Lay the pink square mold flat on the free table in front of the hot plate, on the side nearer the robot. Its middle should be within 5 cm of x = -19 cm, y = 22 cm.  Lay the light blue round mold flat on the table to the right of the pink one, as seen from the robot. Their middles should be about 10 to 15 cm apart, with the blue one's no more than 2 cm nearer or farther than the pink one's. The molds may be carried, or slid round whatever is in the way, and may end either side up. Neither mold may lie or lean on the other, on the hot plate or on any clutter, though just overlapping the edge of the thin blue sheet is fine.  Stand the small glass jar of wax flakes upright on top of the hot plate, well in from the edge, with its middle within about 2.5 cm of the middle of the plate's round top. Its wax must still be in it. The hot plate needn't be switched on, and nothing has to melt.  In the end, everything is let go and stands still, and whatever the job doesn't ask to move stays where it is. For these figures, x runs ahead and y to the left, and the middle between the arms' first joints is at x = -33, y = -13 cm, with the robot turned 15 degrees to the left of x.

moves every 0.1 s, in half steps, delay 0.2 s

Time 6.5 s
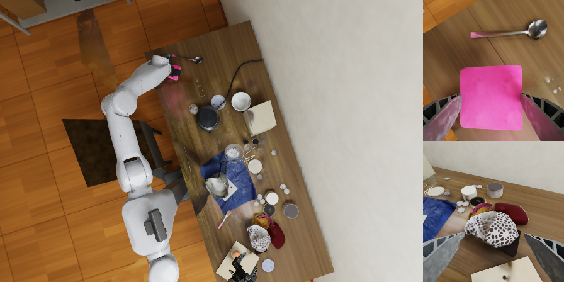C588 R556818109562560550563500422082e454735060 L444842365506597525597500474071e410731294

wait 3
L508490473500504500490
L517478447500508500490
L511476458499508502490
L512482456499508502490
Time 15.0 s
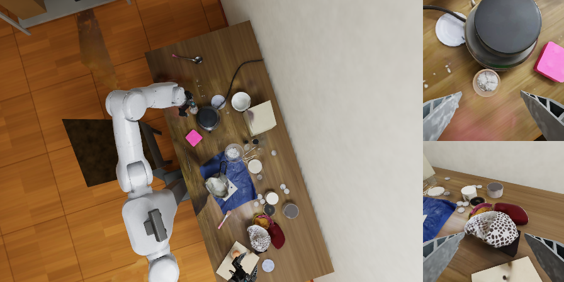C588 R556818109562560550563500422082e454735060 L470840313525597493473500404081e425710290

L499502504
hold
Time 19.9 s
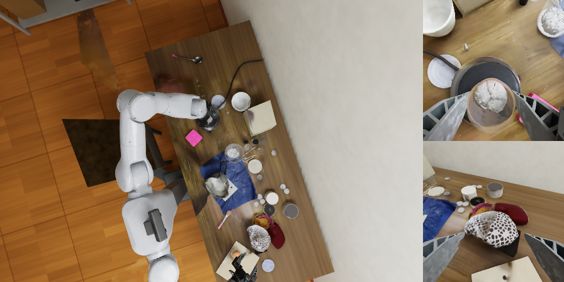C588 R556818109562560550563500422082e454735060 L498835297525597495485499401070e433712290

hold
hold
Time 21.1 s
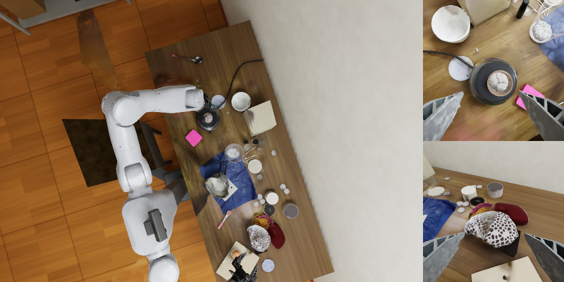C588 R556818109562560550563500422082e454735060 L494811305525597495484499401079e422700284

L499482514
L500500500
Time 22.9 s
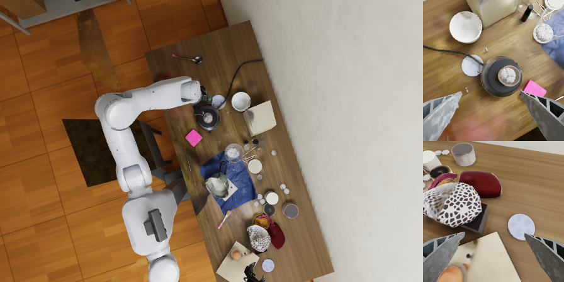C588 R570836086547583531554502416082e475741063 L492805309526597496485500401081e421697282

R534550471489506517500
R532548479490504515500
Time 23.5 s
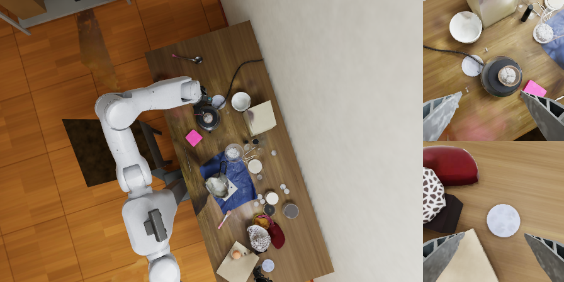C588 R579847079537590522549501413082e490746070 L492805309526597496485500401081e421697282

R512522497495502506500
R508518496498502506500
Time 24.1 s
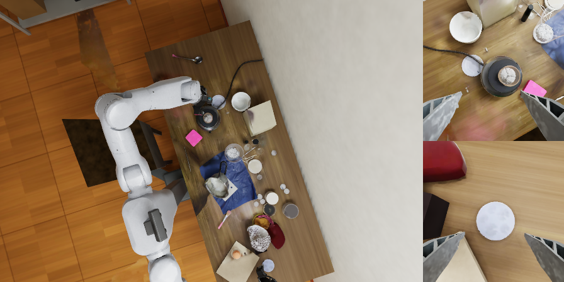C588 R583852077533593518547500412082e497749075 L492805309526597496485500401081e421697282

R504510495496502505500
R504510498
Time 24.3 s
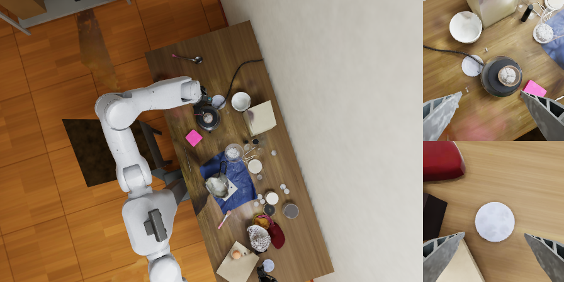C588 R583852077532593517547500412082e498750076 L492805309526597496485500401081e421697282

R503508500
R498504499
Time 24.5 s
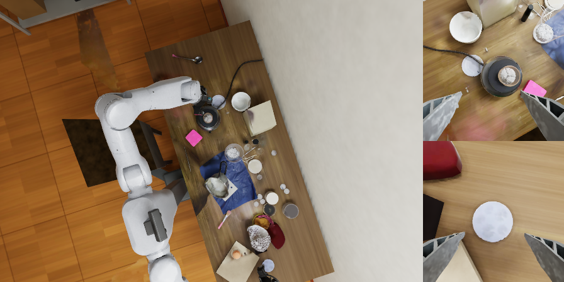C588 R584853076531594516547499412082e499750077 L492805309526597496485500401081e421697282

hold
hold
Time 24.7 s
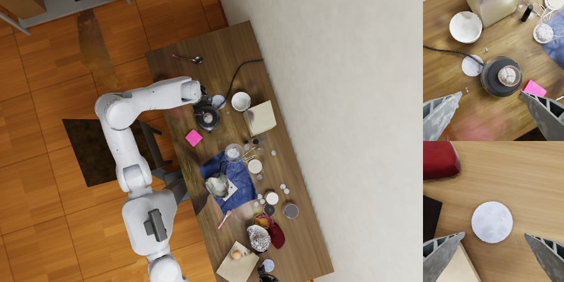C588 R584854076531594516547499412082e500751078 L492805309526597496485500401081e421697282

hold
R504520508
R510538516
R510540516
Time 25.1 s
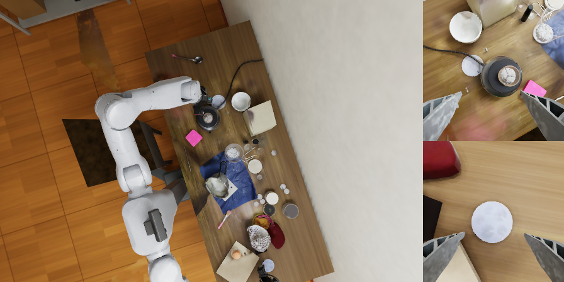C588 R584854076531594516546500411082e500751078 L492805309526597496485500401081e421697282

R507534511
R506528505
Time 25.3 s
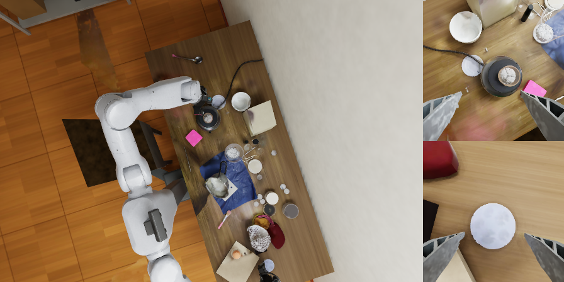C588 R585859078531594516547500411082e503754081 L492805309526597496485500401081e421697282

R506526505
R505518504
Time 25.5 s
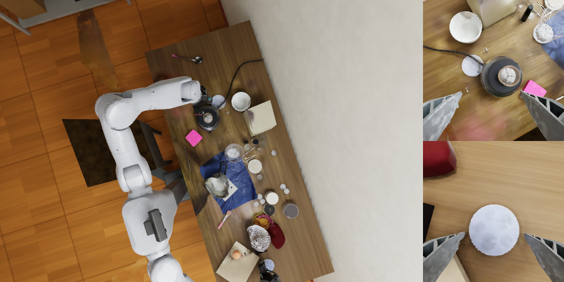C588 R586862079531594516547500411082e504757083 L492805309526597496485500401081e421697282

R502512504
R502506501500500500476
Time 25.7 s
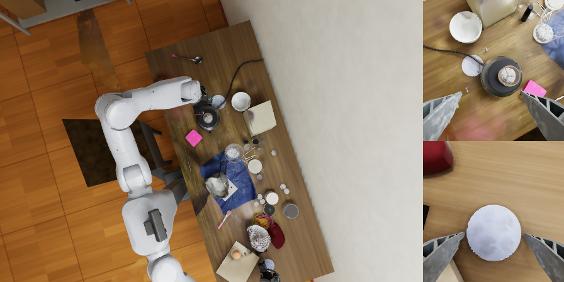C588 R587863079531594516547500412082e505758085 L492805309526597496485500401081e421697282

R499504502500500500476
R499504502499500502487
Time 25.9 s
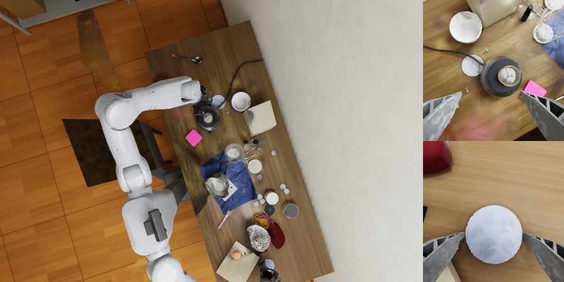C588 R587864079531594516546500411072e505759086 L492805309526597496485500401081e421697282

R497504500499500502492
R497504500499500502492
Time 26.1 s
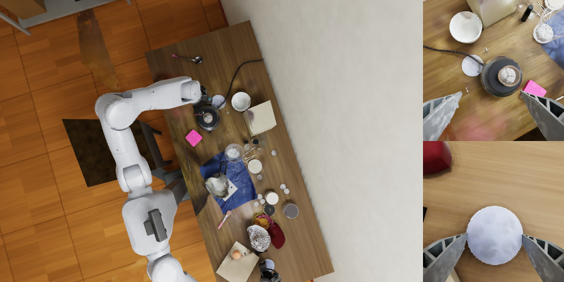C588 R587864079531594516546500411067e506759086 L492805309526597496485500401081e421697282

R496504502500498500492
R497480500
R497456500
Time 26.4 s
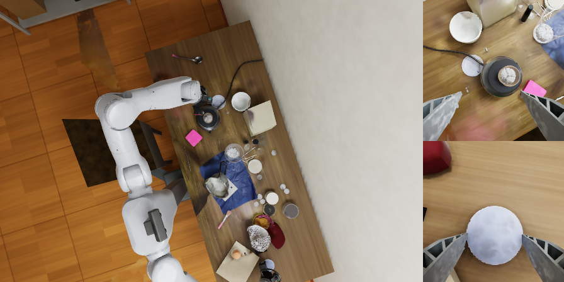C588 R587864079531594516546500411068e505759086 L492805309526597496485500401081e421697282

R504426501
R506412499
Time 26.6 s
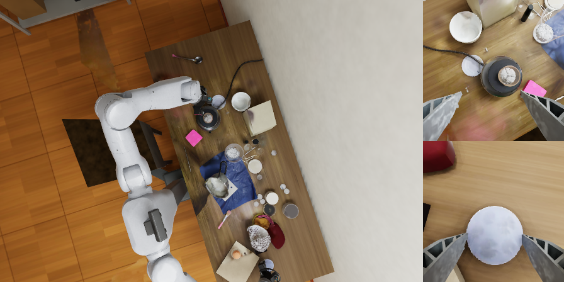C588 R586862079530594516548500412068e505757084 L492805309526597496485500401081e421697282

R503404505
R501400508
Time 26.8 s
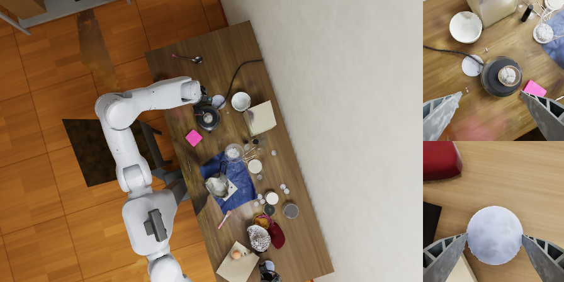C588 R585853080529594515548500412068e501751079 L492805309526597496485500401081e421697282

R503410512
R501424511
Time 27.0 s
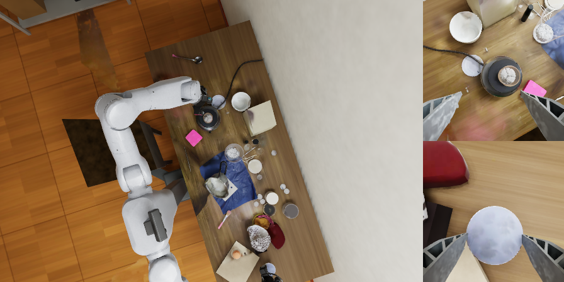C588 R584844081529595515548500412068e498747075 L492805309526597496485500401081e421697282

R502456507
R506480502
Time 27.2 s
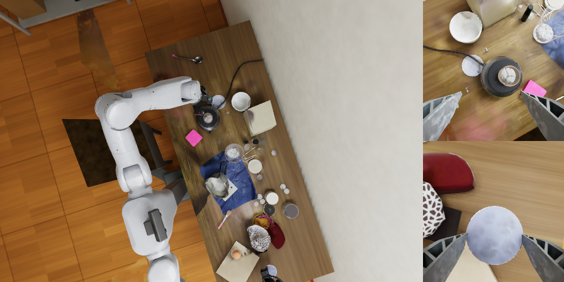C588 R584839082529594515547500412068e495745073 L492805309526597496485500401081e421697282

R504494498
R504496498
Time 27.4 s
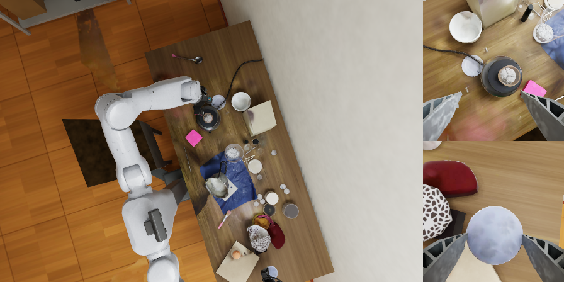C588 R584835082530594516547500412068e493744072 L492805309526597496485500401081e421697282

R501496498
hold
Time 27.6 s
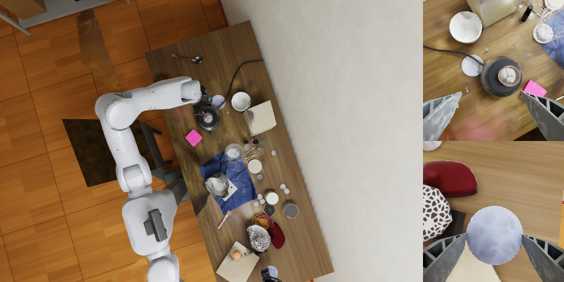C588 R584835082530594516547500412068e493743072 L492805309526597496485500401081e421697282

hold
hold
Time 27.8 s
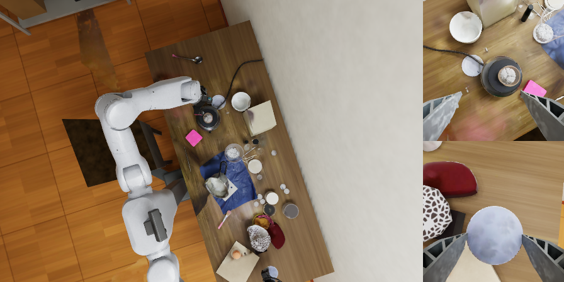C588 R584835082531594516547500412068e493743072 L492805309526597496485500401081e421697282

hold
R486488524
R471476546
R476478540
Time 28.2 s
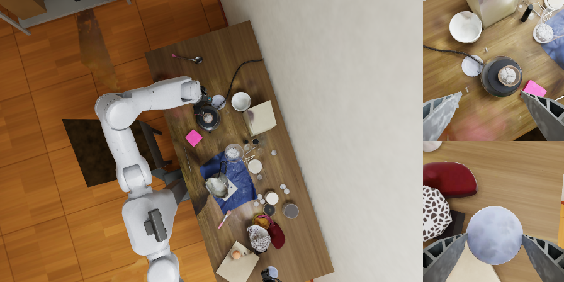C588 R584835083531594515547499412068e492743071 L492805309526597496485500401081e421697282

R473484540
R464486548502498501490
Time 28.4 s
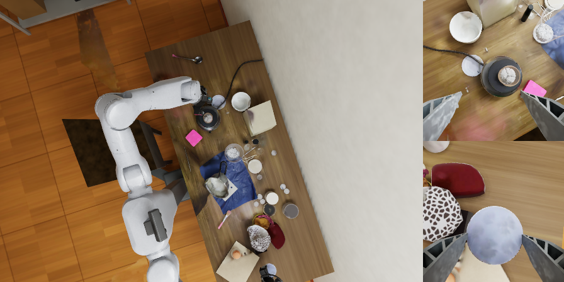C588 R581832088531594516547499412068e489742069 L492805309526597496485500401081e421697282

R458486561
R473490540
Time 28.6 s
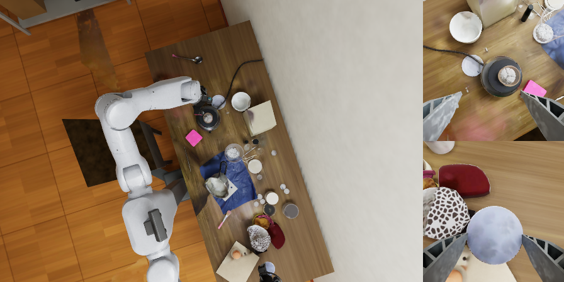C588 R578831091530594515547499412068e487742068 L492805309526597496485500401081e421697282

R471496543
R464498551
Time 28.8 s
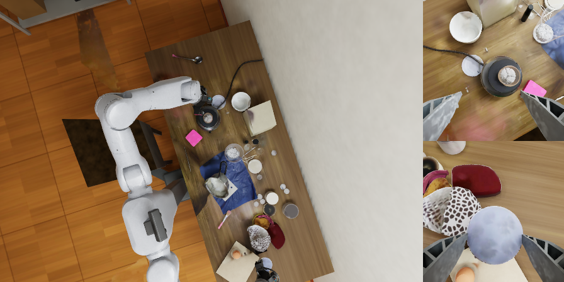C588 R575830097530594516548500412068e485742067 L492805309526597496485500401081e421697282

R456500562500496500490
R466500542
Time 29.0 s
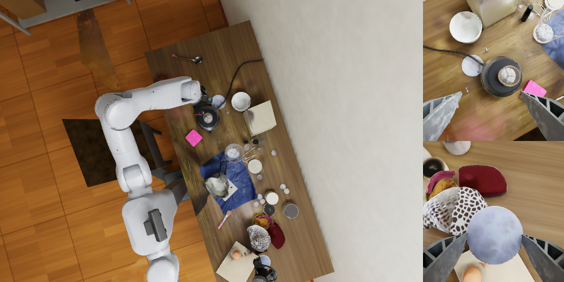C588 R571829103530594516548500412068e483741066 L492805309526597496485500401081e421697282

R466502542
R461502551
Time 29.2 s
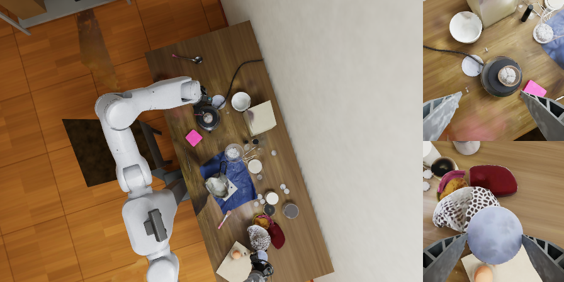C588 R567829108530594517549500413068e481741066 L492805309526597496485500401081e421697282

R454504563
R466504542502496501490
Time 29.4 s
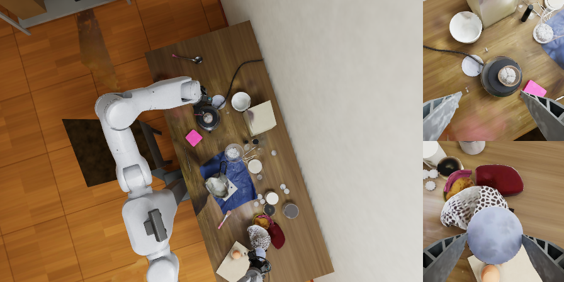C588 R564829113531594516548499412068e481741065 L492805309526597496485500401081e421697282

R466504542
R461504551
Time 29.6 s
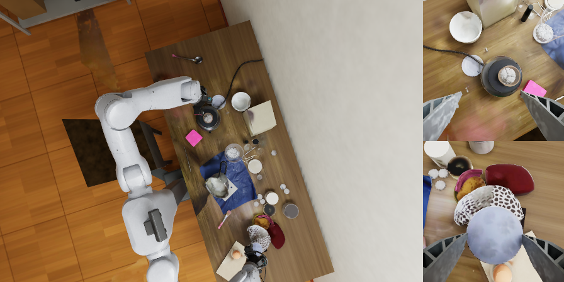C588 R561829118530594517550500413068e480741065 L492805309526597496485500401081e421697282

R454504563
R466504545
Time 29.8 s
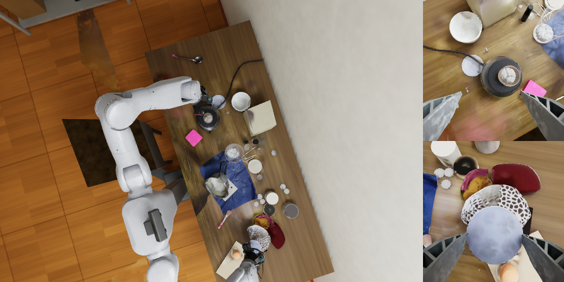C588 R557829123531594517549499413068e480741065 L492805309526597496485500401081e421697282

R466504545500496503490
R460504553
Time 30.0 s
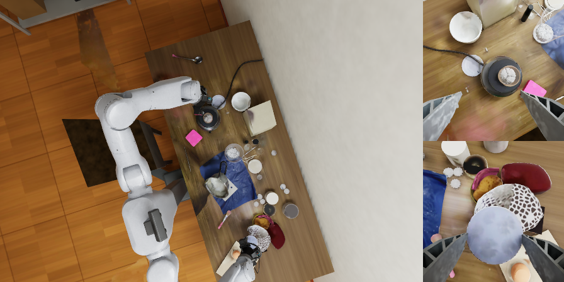C588 R554829128530594517550500413068e481741066 L492805309526597496485500401081e421697282

R455502566502496501490
R465504546
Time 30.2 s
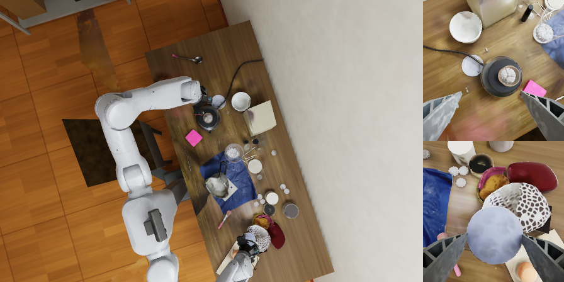C588 R551829131530594517549499413068e482742066 L492805309526597496485500401081e421697282

R465504546
R459504554499498502490
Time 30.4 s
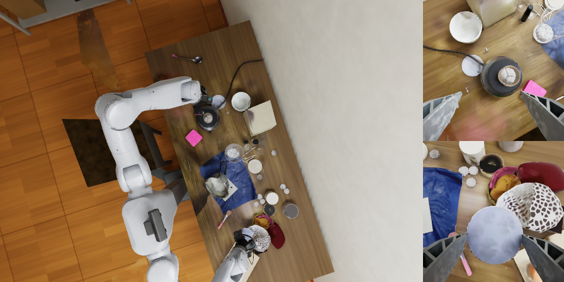C588 R548829137530594517550500414068e484742067 L492805309526597496485500401081e421697282

R452504566
R465504546
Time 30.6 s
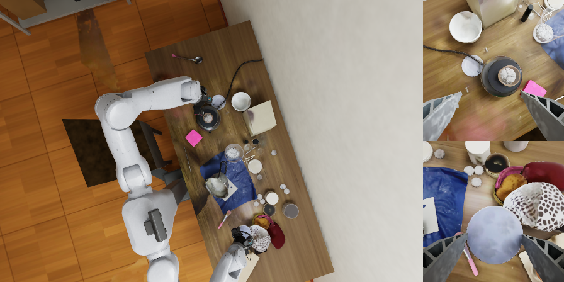C588 R544829143530594517550499414068e486742068 L492805309526597496485500401081e421697282

R465504546502496501490
R460504553
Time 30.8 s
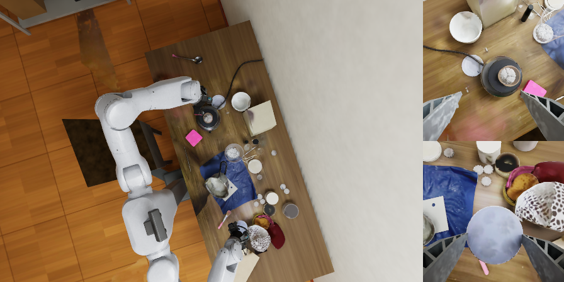C588 R540829148530594517551500414068e489743069 L492805309526597496485500401081e421697282

R450504565500494503490
R465504546
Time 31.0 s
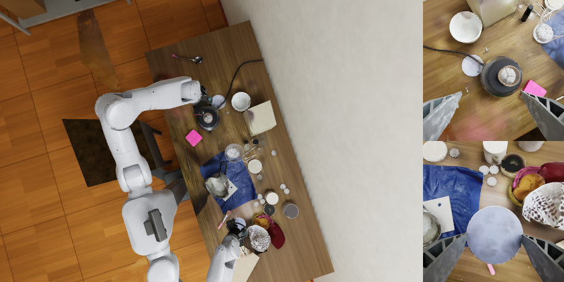C588 R537829153530594517551499414068e492743071 L492805309526597496485500401081e421697282

R465502546
R459504554
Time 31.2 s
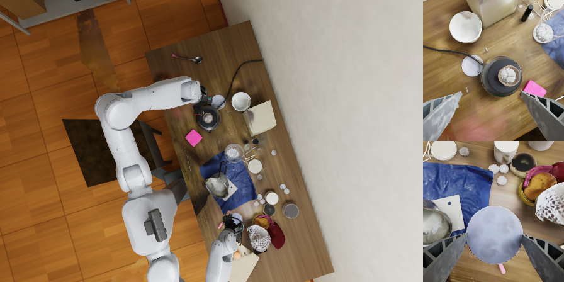C588 R533829158529594518553500415068e496744074 L492805309526597496485500401081e421697282

R449504567
R462504547
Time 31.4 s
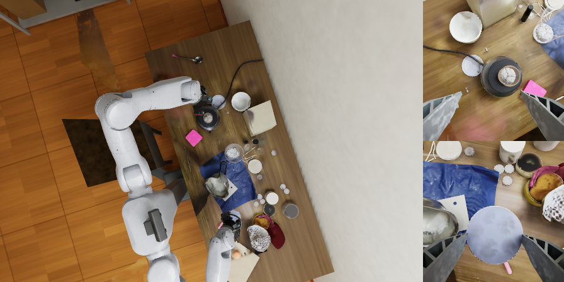C588 R530829163530594517552499414068e500745077 L492805309526597496485500401081e421697282

R464502548502494501490
R461502556
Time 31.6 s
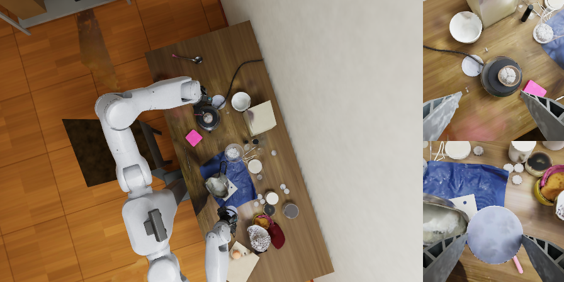C588 R526829168529594518553500415068e504746081 L492805309526597496485500401081e421697282

R450502565
R462502547
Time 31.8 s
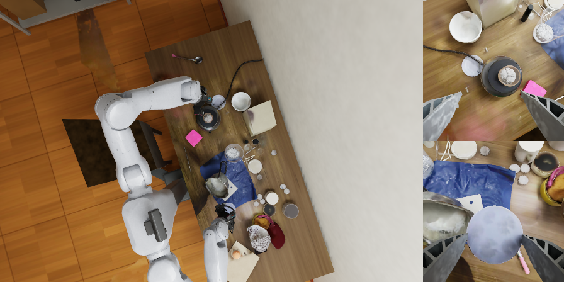C588 R523829173530594518553499415068e508747085 L492805309526597496485500401081e421697282

R464502548502494501490
R459502554
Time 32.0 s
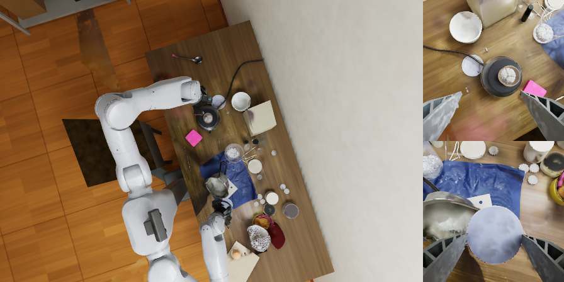C588 R519829178529594518554500416068e512749091 L492805309526597496485500401081e421697282

R451502564e546508586
R465504546e533496568
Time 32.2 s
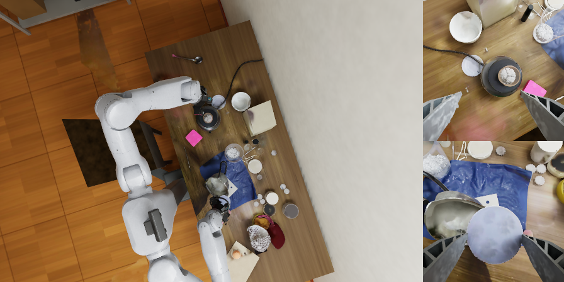C588 R517829181530594519554500416068e514750095 L492805309526597496485500401081e421697282

R470500547498494499490
R465500554
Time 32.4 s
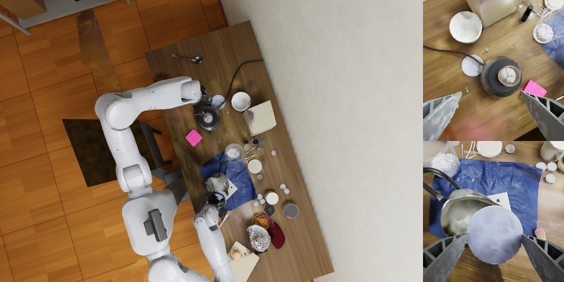C588 R512829188528594519555501416068e519751103 L492805309526597496485500401081e421697282

R455500566
R465504546e519490572
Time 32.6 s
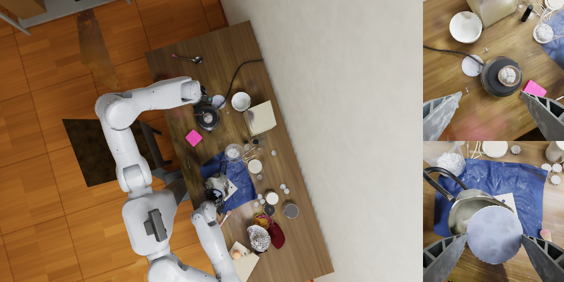C588 R510829191529594518555499416067e521751109 L492805309526597496485500401081e421697282

R465504546e517480575
R466500555500496500490
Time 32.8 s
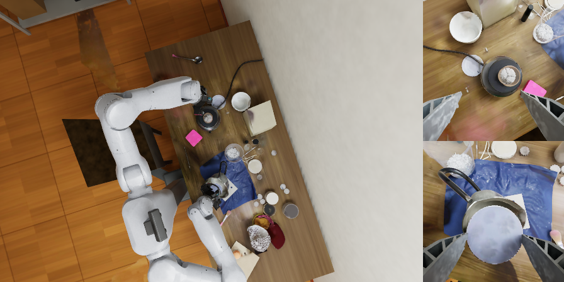C588 R505829198528594519555500417067e524751119 L492805309526597496485500401081e421697282

R457500563
R468500546e502480574
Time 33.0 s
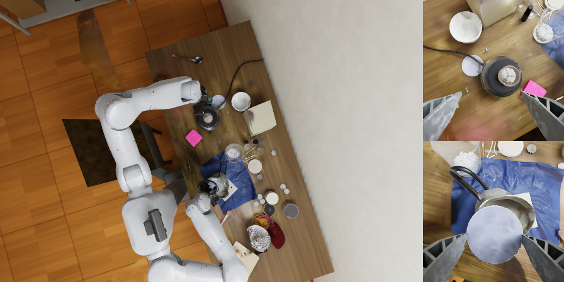C588 R502829203528594519556500417067e525751126 L492805309526597496485500401081e421697282

R465502546e500470580
R469498555
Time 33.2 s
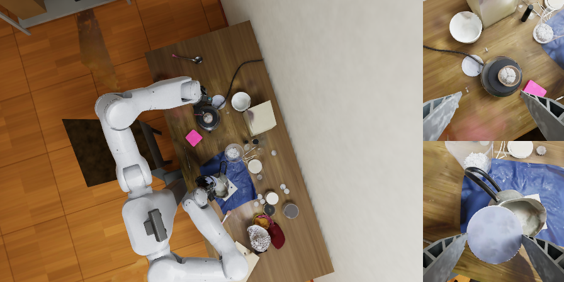C588 R499829207528594519556500417067e525750132 L492805309526597496485500401081e421697282

R457500563500496497490
R466500545e488478570
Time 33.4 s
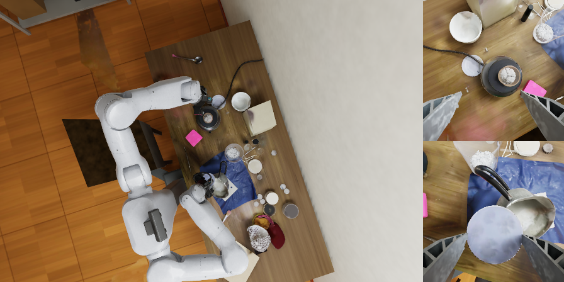C588 R495829213528594519556500417067e525748142 L492805309526597496485500401081e421697282

R464504545e485470570
R471502556501496498490
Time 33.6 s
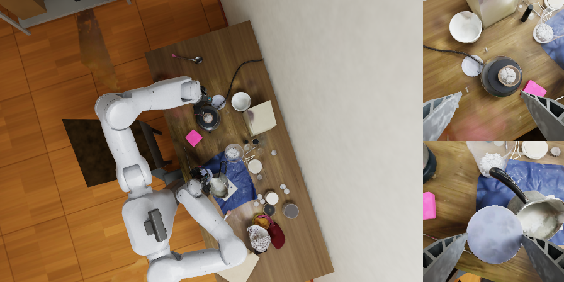C588 R492829217528594519557500418067e524747148 L492805309526597496485500401081e421697282

R459504564
R466504545e475484560
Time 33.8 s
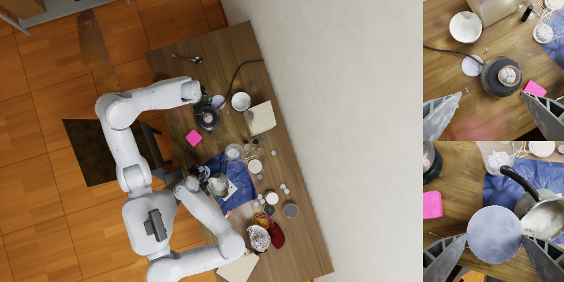C588 R488829223528594519557500418067e521745156 L492805309526597496485500401081e421697282

R467524538e474484558
R475538544
